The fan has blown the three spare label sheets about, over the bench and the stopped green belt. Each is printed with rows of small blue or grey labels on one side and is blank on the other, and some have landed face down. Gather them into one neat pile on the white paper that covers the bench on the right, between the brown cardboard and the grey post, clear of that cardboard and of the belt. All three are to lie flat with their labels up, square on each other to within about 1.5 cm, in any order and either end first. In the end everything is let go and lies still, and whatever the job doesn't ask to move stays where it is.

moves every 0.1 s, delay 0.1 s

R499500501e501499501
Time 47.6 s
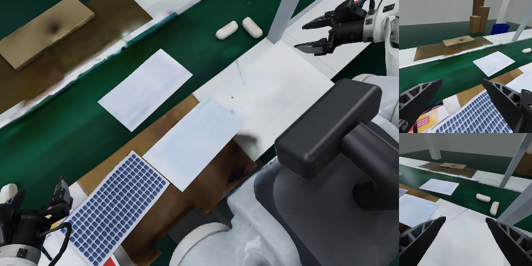C570 R577630374427559535543500590083e639629285 L411626262474557578595500531082e486621169

R497499503502498498500e503498505
R493498506505495495500e505495511
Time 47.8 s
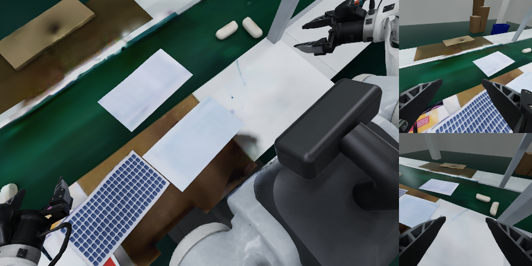C570 R577630374427559535543499590083e639629286 L411626262474557578595500531082e486621169

R488498509507492493500e507492517
R484497511509490492500e509489522
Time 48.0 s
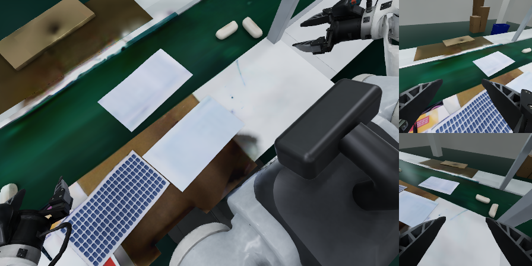C570 R575629375428561534539494592083e640628288 L411626262474557578595500531082e486621169

R480496512510488491500e510486527
R476495512512486489500e510483532
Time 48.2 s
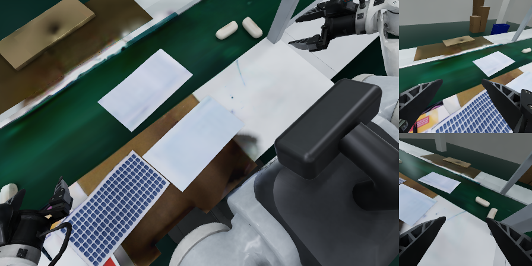C570 R571628378430563533528482594083e642625295 L411626262474557578595500531082e486621169

R472495513514484487500e509480536
R467495512515482487500e508476539
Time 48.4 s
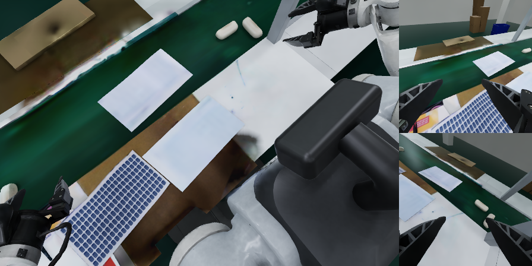C570 R566627380432565532519473595083e644622300 L411626262474557578595500531082e486621169

R462495509516480487500e505472541
R459496506517478486500e502469543
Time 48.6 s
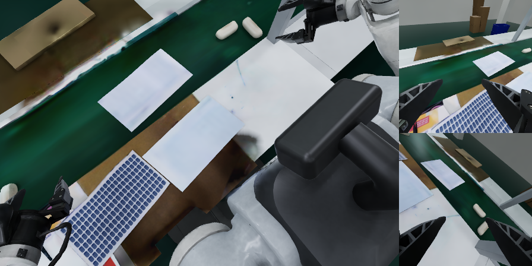C570 R557625383434569530498458591083e645615311 L411626262474557578595500531082e486621169

R456498502518476486500e498465544
R454501498518475486500e494462544
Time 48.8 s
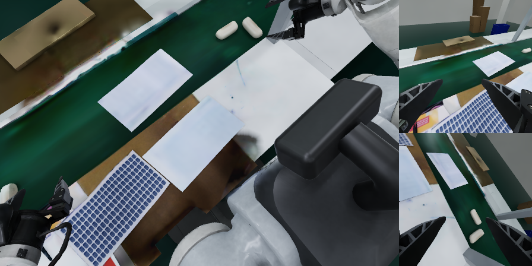C570 R548624384436571529478447582083e645608320 L411626262474557578595500531082e486621169

R453505492517473485500e488459544
R452508486517472485500e483457543
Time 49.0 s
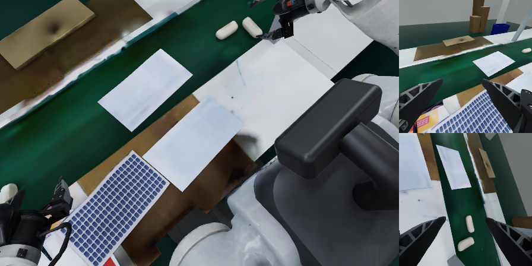C570 R538625382438574526457441568083e643599329 L411626262474557578595500531082e486621169

R454511482516471486500e478456540
R458516475515469486500e473456537
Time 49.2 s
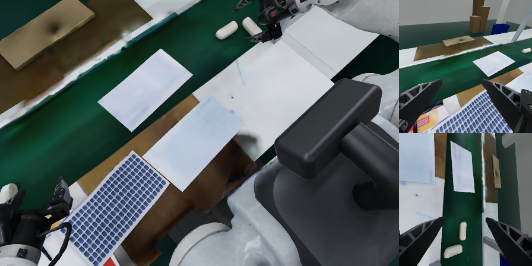C570 R530626380440576524443438554083e640592336 L411626262474557578595500531082e486621169

R463521472513469485500e469456533
R468525468511469485500e464456530
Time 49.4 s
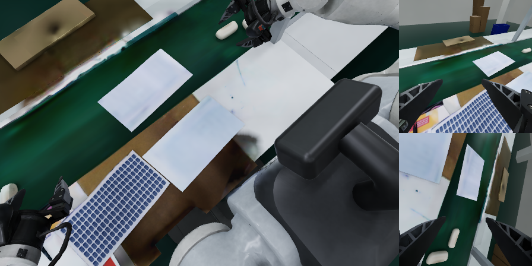C570 R519631372444581517423442527083e632581345 L411626262474557578595500531082e486621169

R476527468511470485500e461456524
R483529467510471485500e459458519
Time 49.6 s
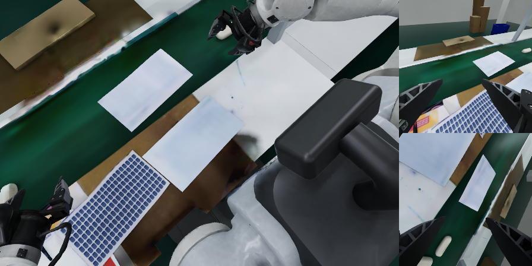C570 R515635367448585513416447509083e626574349 L411626262474557578595500531082e486621169

R490532467508471485500e457461514
R498533469506472485500e457465510
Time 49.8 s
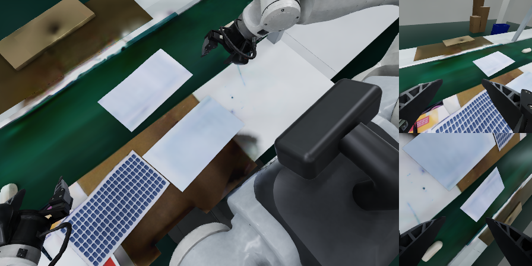C570 R512641360455589508411456487083e617566352 L411626262474557578595500531082e486621169

R506532472505475484500e457468506
R511530475504477484500e457471502
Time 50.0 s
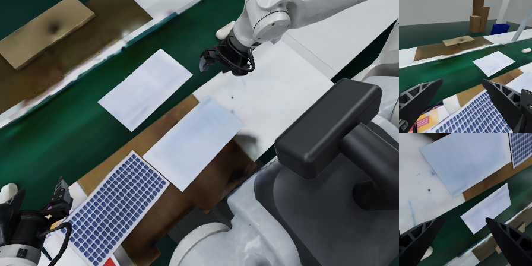C570 R512647353464593504412467467083e608559354 L411626262474557578595500531082e486621169

R515528478503479485500e459475499
R518525483503481486500e462479497
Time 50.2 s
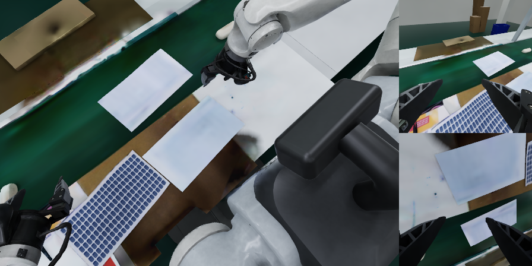C570 R515655347477597501417480448083e598552354 L411626262474557578595500531082e486621169

R519521487502483487500e466482495
R519517490501486488500e470486495
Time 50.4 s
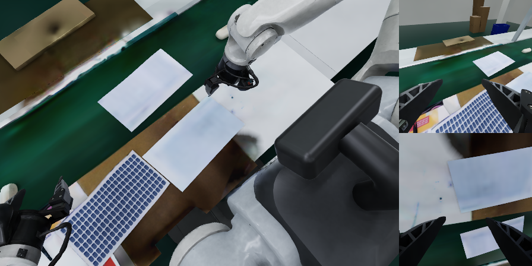C570 R518658344484599500421487440083e592549354 L411626262474557578595500531082e486621169

R517514493501489489500e474489494
R514511495501491491500e479491495
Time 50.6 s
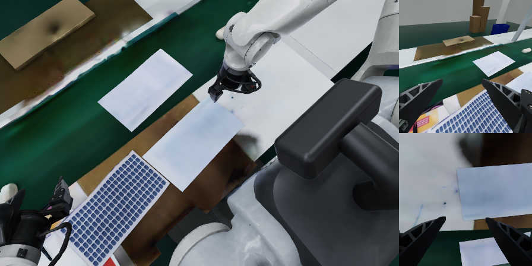C570 R523662342494600499428495431083e585545352 L411626262474557578595500531082e486621169

R511507497501494494500e485494496
R507504499501497497500e492496497
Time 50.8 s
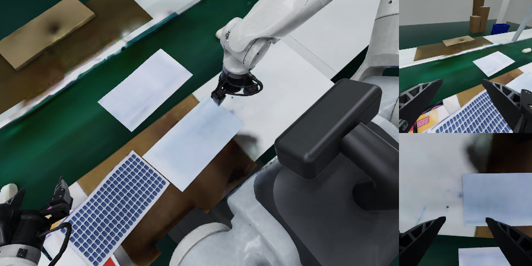C570 R525663341498600500430498428083e582544352 L411626262474557578595500531082e486621169

R503502500e497498499
hold
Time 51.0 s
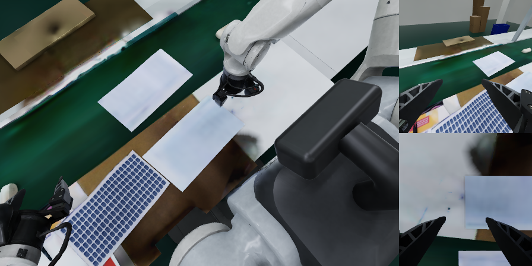C570 R526664341499600500431500427083e581544351 L411626262474557578595500531082e486621169

hold
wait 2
R500510499500500500484
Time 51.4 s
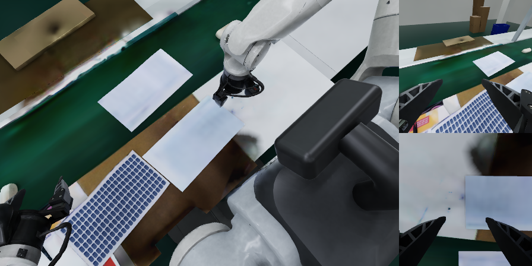C570 R526664341500600500432500427083e580544351 L411626262474557578595500531082e486621169

R500520499500500500484
R502534498499500499465
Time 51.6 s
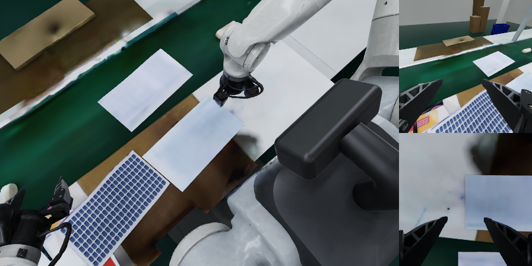C570 R525667341499600501432500427072e579545352 L411626262474557578595500531082e486621169

R501544497499500499473
R503535497499500499482
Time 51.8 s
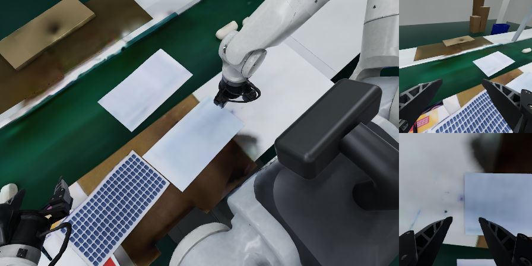C570 R525676341499600500432500427043e574550355 L411626262474557578595500531082e486621169

R503521498499500499495
R500509500
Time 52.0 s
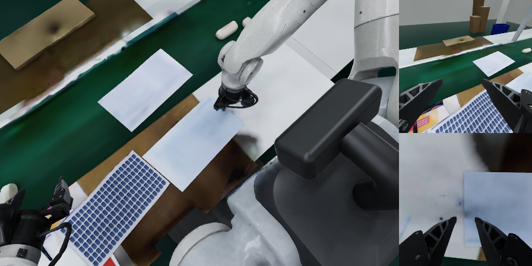C570 R526681340500600499432500427038e572554356 L411626262474557578595500531082e486621169

R500503500
hold
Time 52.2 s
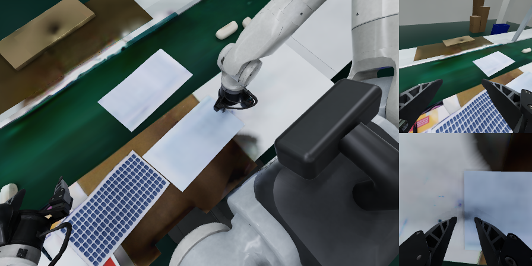C570 R526682340500600499432500427038e571554356 L411626262474557578595500531082e486621169

hold
R499501501
R499502501
R499503501501500501500
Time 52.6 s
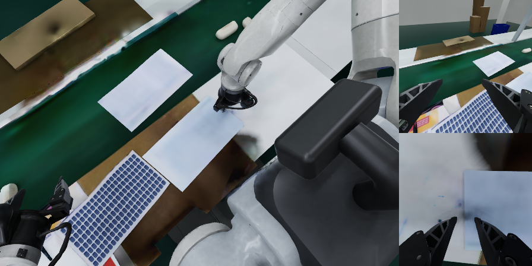C570 R526682340500600499432500427038e571554356 L411626262474557578595500531082e486621169

R499503500
R501502499
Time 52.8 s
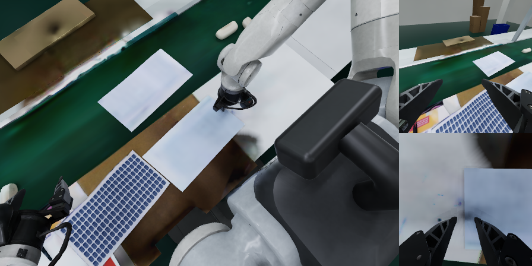C570 R525682341499600500432500427038e571555356 L411626262474557578595500531082e486621169

R501502499
R500503499
